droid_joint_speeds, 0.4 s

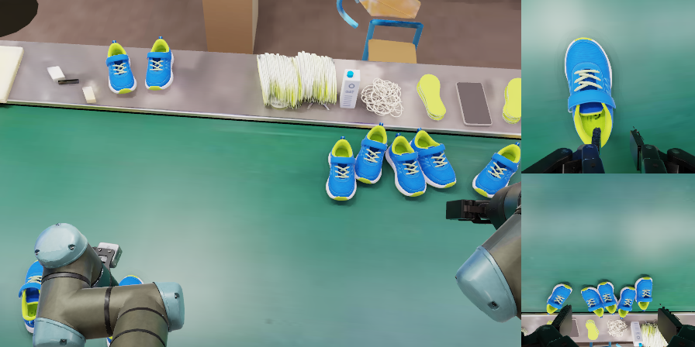R joints 45 -127 112 -94 -70 -41, 370 -268 432, 46 2 -89, -1 100 2, 88. L joints 100 -110 141 -120 -97 -163, 255 367 119, -1 -12 -99, -10 -99 12, 33. Camera -109 51 1213, 56 5 -83, 9 -100 0

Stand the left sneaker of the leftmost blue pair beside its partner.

[0.00, 0.00, 0.00, 0.00, 0.00, 0.00, 0.00, -0.09, 0.15, -0.20, 0.05, 0.03, 0.29, 0.62]
